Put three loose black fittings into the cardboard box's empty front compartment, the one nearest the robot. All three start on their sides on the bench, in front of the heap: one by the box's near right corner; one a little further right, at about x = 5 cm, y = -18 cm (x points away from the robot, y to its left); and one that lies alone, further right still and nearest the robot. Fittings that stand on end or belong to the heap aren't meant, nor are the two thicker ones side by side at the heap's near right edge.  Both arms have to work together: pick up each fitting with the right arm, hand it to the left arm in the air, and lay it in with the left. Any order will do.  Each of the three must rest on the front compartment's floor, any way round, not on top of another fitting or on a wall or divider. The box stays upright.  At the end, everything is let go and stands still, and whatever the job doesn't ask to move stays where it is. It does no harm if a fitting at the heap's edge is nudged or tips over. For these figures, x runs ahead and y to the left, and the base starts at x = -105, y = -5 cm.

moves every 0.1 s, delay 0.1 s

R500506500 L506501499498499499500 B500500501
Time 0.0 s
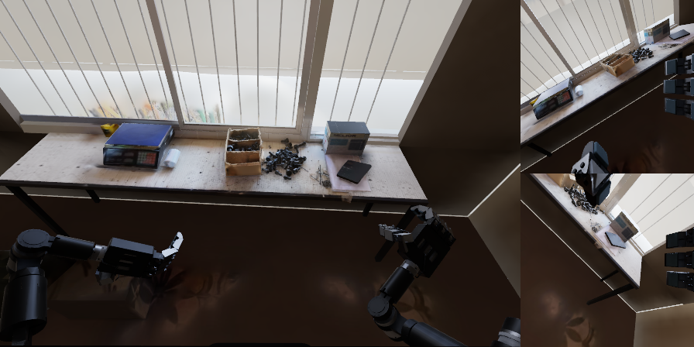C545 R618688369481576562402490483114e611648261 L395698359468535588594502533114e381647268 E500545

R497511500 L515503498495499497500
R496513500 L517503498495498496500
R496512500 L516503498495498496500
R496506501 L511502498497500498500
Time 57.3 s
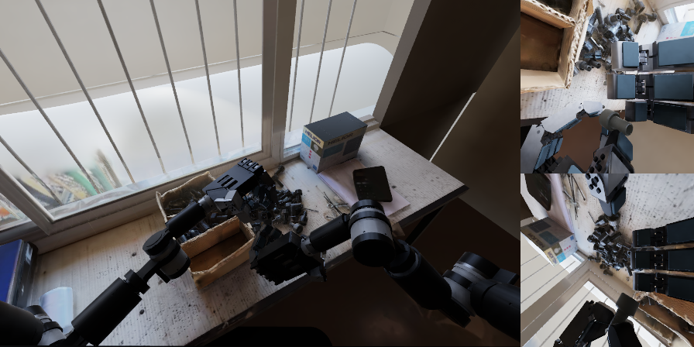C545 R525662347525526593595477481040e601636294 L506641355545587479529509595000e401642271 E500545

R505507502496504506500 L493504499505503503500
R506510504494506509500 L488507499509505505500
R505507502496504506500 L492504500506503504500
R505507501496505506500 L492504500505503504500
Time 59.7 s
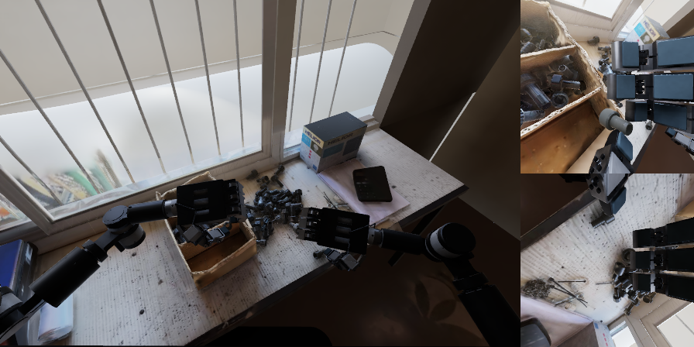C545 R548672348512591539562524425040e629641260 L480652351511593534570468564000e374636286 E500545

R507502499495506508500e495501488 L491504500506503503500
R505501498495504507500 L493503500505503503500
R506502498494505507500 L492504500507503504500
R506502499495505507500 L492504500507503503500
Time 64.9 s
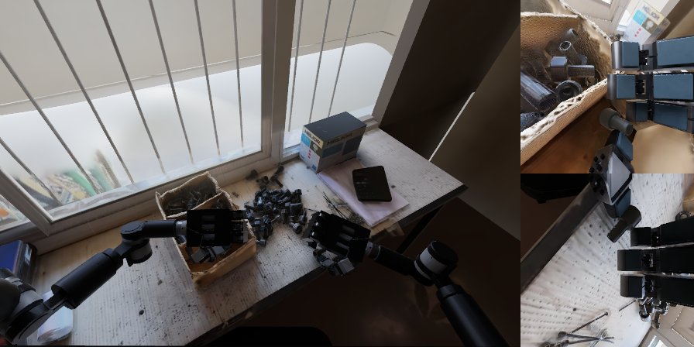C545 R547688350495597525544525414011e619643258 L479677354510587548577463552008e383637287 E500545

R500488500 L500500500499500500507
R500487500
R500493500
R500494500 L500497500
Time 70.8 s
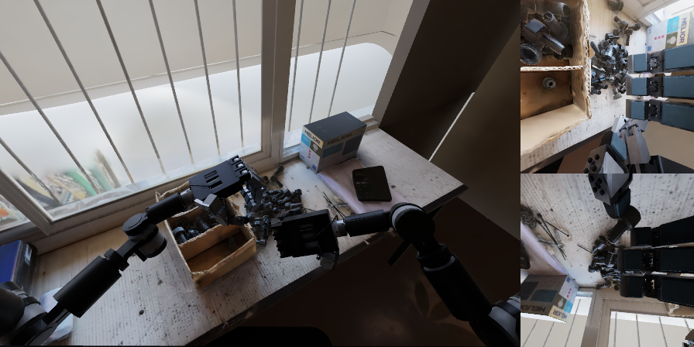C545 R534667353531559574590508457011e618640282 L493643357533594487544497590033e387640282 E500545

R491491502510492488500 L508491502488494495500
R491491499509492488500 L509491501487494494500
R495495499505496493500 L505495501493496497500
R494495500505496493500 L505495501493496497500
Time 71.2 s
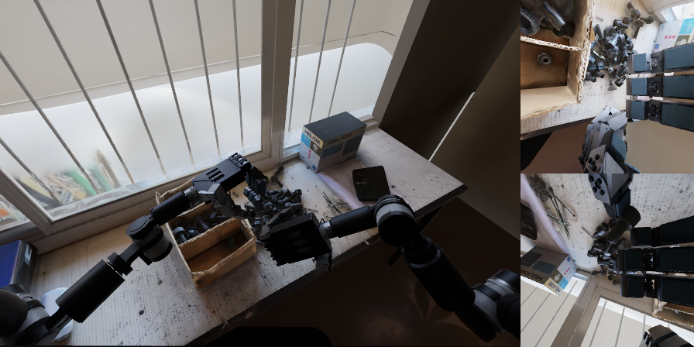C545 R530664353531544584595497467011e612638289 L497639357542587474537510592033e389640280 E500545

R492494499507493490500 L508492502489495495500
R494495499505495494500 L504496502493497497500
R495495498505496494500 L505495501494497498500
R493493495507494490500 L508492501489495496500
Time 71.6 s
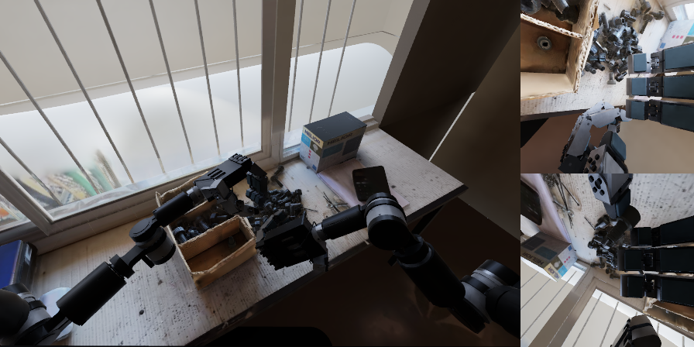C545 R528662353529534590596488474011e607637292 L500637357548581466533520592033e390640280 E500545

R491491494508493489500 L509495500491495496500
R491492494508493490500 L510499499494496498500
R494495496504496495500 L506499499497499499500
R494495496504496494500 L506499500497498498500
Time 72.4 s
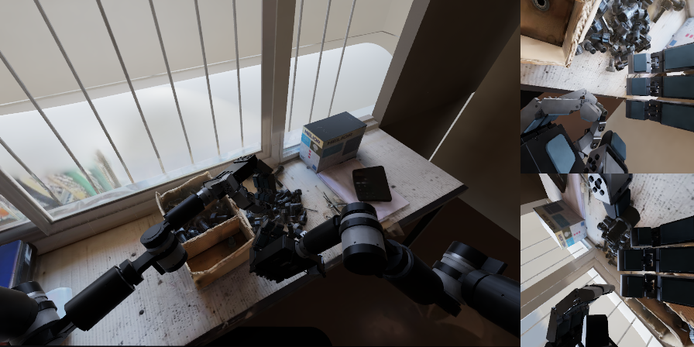C545 R522656348517508598593466487011e596634298 L507635357557570457527533590033e394640279 E500545

R496497498503497497500 L506503497
R497498498503498497500 L508505497
R497498498502498496500 L508505496
R498498499 L507503497
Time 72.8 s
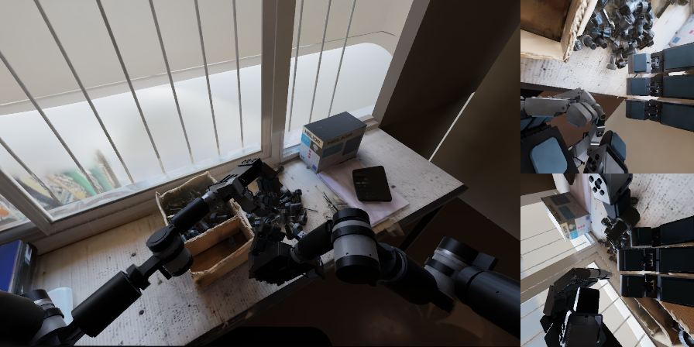C545 R520655346514503599591461489011e593632299 L510637356557570457527533590033e399641276 E500545

L506503497
L506504497
L505504498
L504502498
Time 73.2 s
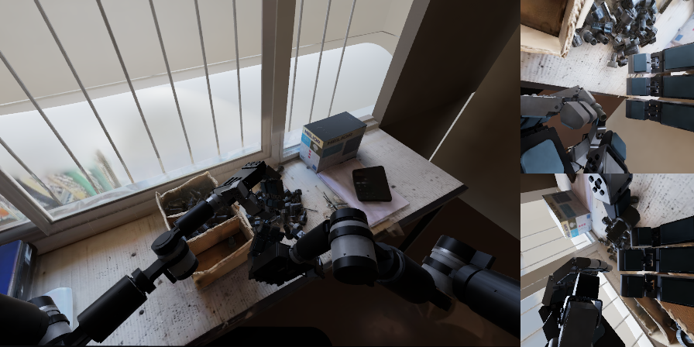C545 R520654346513502599591459489011e592632300 L513638355557570457527533590033e403641274 E500545

L504502498
L504503498
L504502499
L503502499
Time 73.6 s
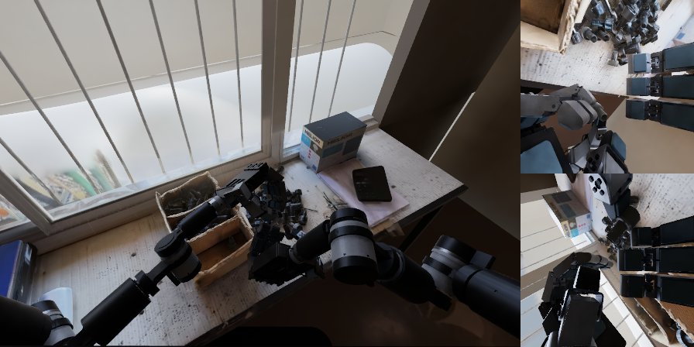C545 R520654346513502599591459489011e592632300 L515639354557570457527533590033e406641272 E500545

L503502499
L503502499
L502501498
hold
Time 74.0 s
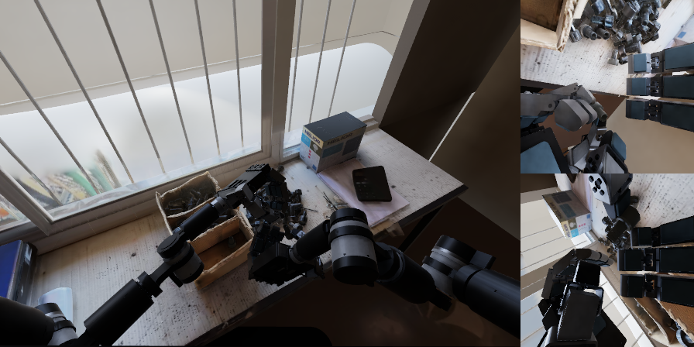C545 R520654346513502599591459489011e592632300 L516639354557570457527533590033e407641271 E500545

L501501500
L502502500
L502502499
L502501499
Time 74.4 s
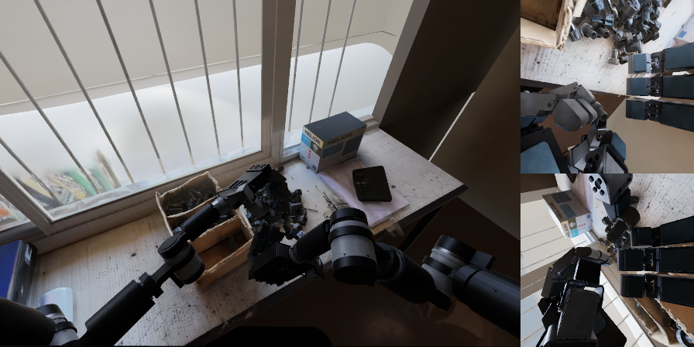C545 R520654346513502599591459489011e592632300 L516640353558570457527533590033e408641271 E500545

L502501499
L502502499
L502502499
L502502499
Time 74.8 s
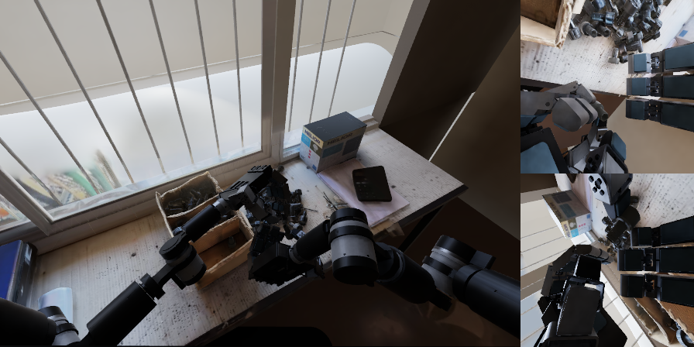C545 R520654346513502599591459489011e592632300 L517640353558570457527533590033e409641270 E500545

L503502499
L502501499
hold
hold
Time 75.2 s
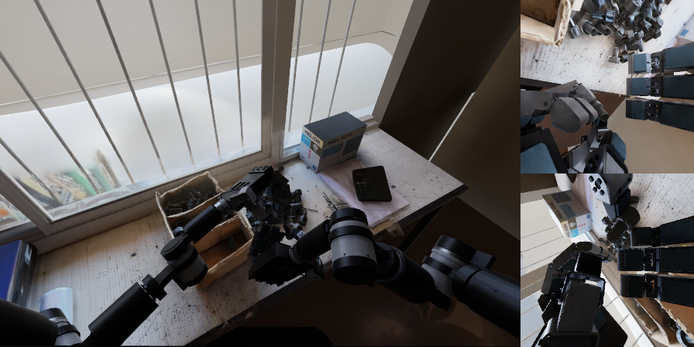C545 R520654346513502599591459489011e592632300 L518641353557570457527533590033e410641269 E500545

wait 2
L501505498499499503500
L502508496499497506500
L502508495500496507500
L501504498500498504500
L501504498500499503500
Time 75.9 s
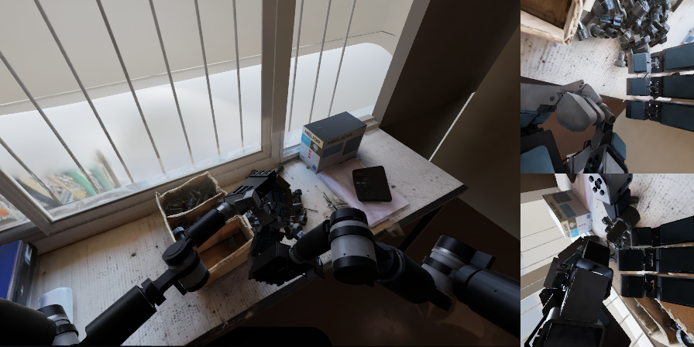C545 R520654346513502599591459489011e592632300 L519643351553574459521536591033e408641270 E500545

L502505497500498503500
L502506497500498503500
L502505498499498503500
L501503499e496500505
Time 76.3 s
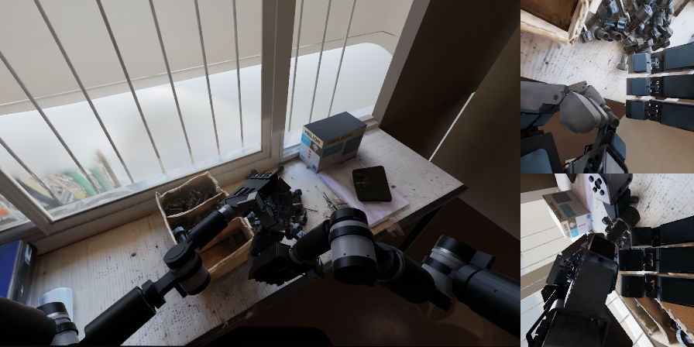C545 R520654346513502599591459489011e592632300 L519645350551576460517537591033e408641270 E500545

L501502499
L501504499
L501504498
L502504498500500501500
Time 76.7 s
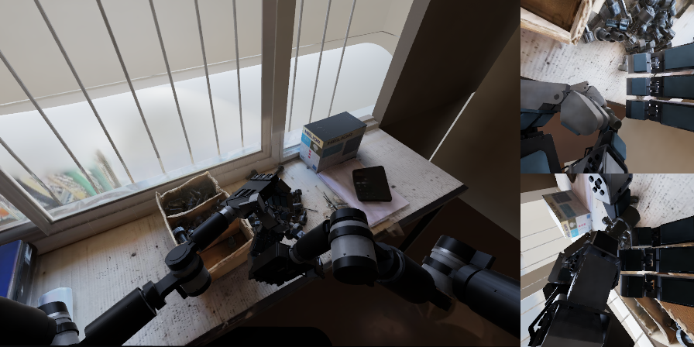C545 R520654346513502599591459489011e592632300 L520646350551576460516538591033e408641270 E500545

L502504499
L501502499
L501502499
L501503499
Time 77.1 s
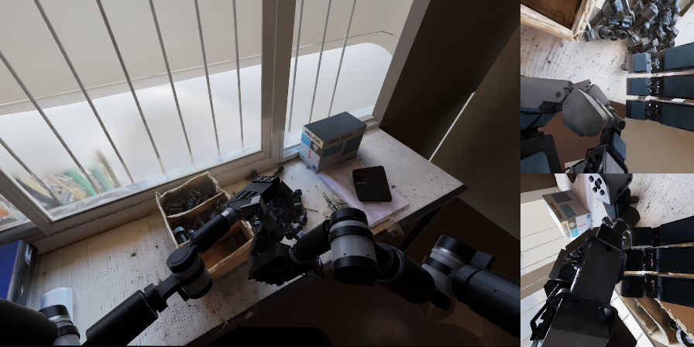C545 R520654346513502599591459489011e592632300 L520647349550576460515538591033e409641268 E500545

L501502499
L501502499
L501502499
L501503499
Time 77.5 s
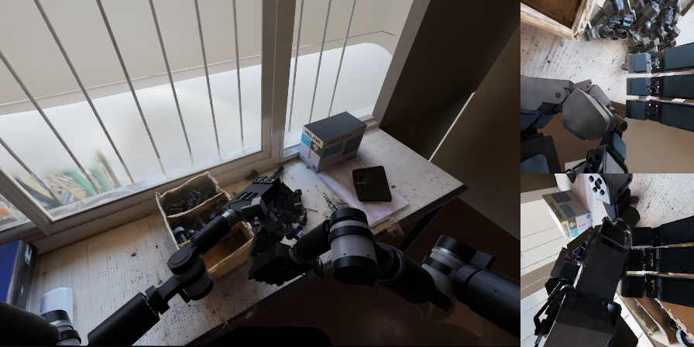C545 R520654346513502599591459489011e592632300 L521648349550576460515538591033e411641267 E500545

L501503499
L501502499
L501502499
L501502499
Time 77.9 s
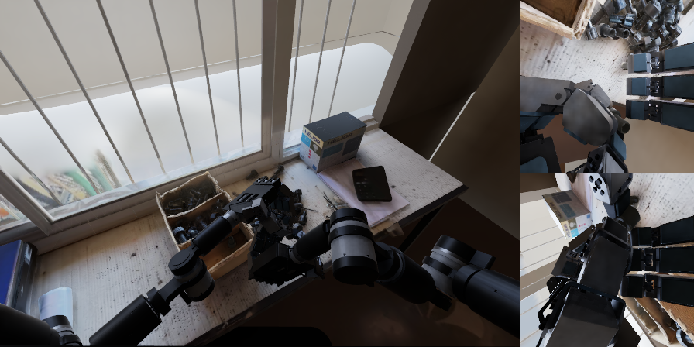C545 R520654346513502599591459489011e592632300 L521649348550576460515538591033e413641265 E500545

L501502499
L501502499
hold
hold
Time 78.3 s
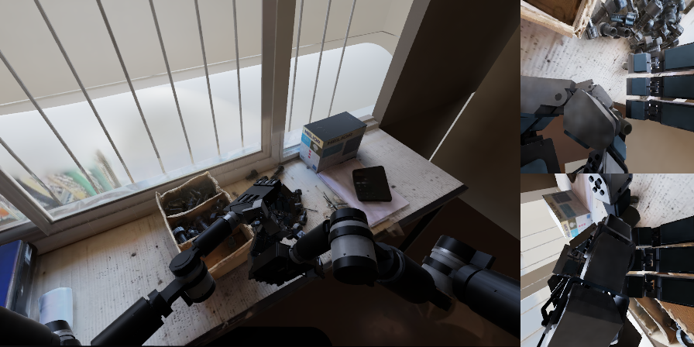C545 R520654346513502599591459489011e592632300 L521650348550577460515538591033e414641263 E500545

hold
hold
L500501500500500500468
L500501500500500500468
hold
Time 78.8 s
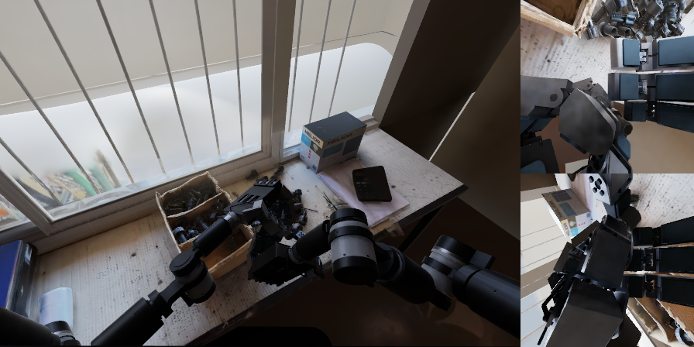C545 R520654346512502599591460490011e592632300 L522650347550576460516538591000e415641263 E500545

hold
hold
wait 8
R500501499500500500530
R500501500500500500530
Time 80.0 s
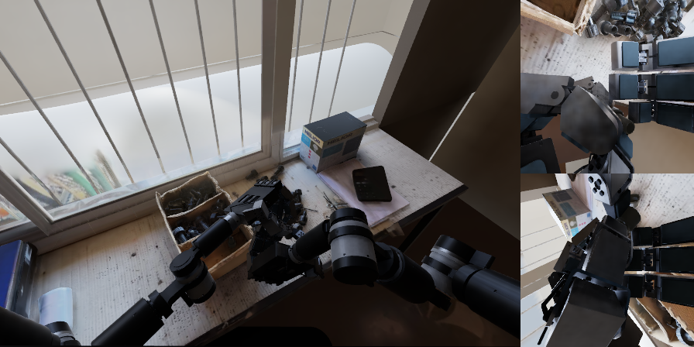C545 R520654346513502599591460489021e591632300 L521651348550577460515537591000e415641263 E500545

R499500501501500500508
L501499499
hold
hold
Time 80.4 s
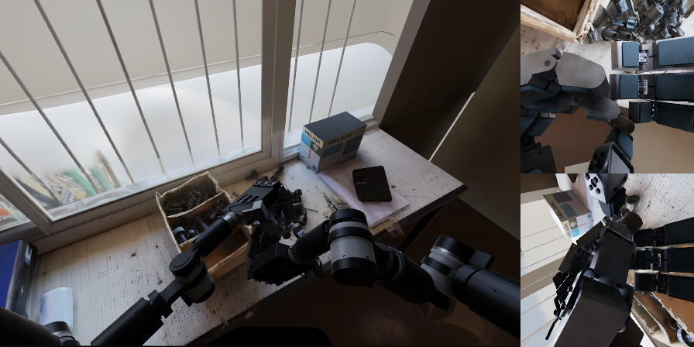C545 R520654346513502599591460489040e591632300 L521651348549578461514538592000e414641263 E500545

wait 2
L499497501
L498495502
L496492503
L494489505
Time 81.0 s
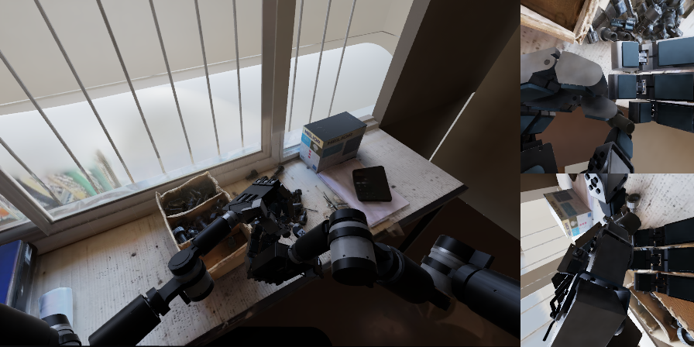C545 R519653346513501599591460489040e591632300 L520650349549578460514538591000e411641267 E500545

L494488506
L494489505
L494490505
L493491506501500501500
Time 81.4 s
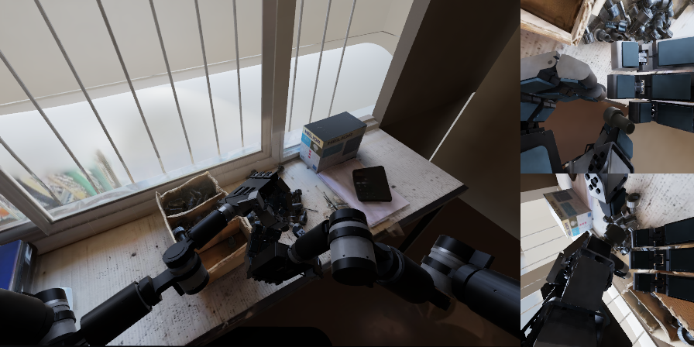C545 R519653346513501599591460489040e591632300 L519643350550576460516538591000e403640276 E500545

R501502499 L491494505504501502500
R502504498 L490498503505503503500
R504508497 L489501502506504503500
R505511496 L488501503507504503500
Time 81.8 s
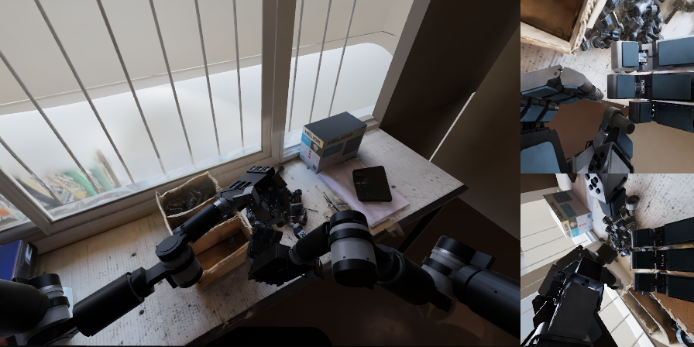C545 R520655346513501599591460489040e592632299 L515641351548579462518534592000e397639282 E500545

R506512498497502504500 L487504501509505504500
R506511500494505508500 L486506500510506505500
R504507500496503505500 L492505500506503503500
R504507501495504507500 L492504501506503503500
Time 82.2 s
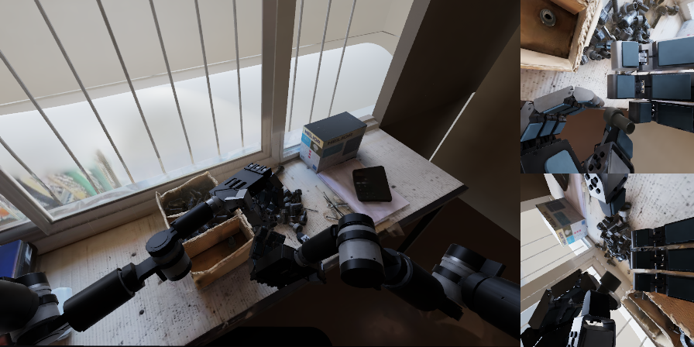C545 R523659345517507598593465487040e598635296 L510641351541585468524524594000e392639282 E500545

R506509503492507512500 L488506500509505504500
R505507502495505507500 L492505501506503503500
R505507502494505507500 L492505500505504503500e494500500
R506509503491507512500 L488505500509506504500
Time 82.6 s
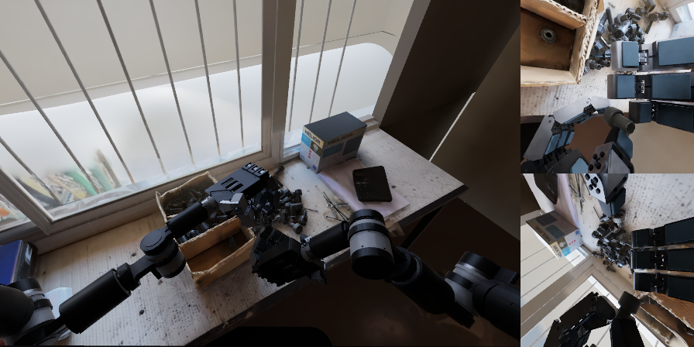C545 R525662346523518596595475482040e603637293 L507643351536590474528516595000e390640280 E500545

R505506502495504508500 L491505502506503503500
R505507502495505507500 L492505500506503503500
R506510503491508511500 L488505500509505504500
R507511503490508513500 L487506500509506504500
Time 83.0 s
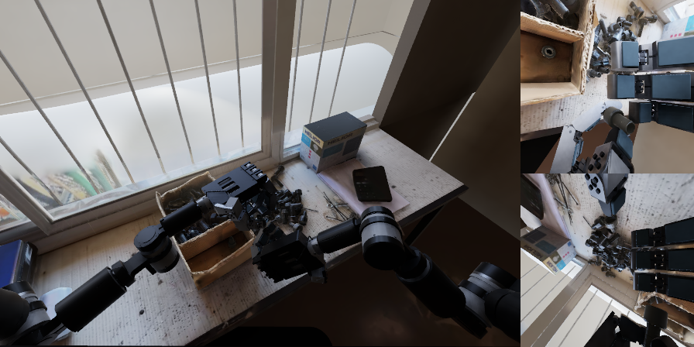C545 R526665347527531591596488475040e608639289 L503644351530594482534507594000e388640280 E500545

R507511504491508513500 L487507501510506505500
R504506502495505507500 L492504501506503503500
R501503503494505508500 L491504500506503502500
R499503505491507512500 L488505500509505504500
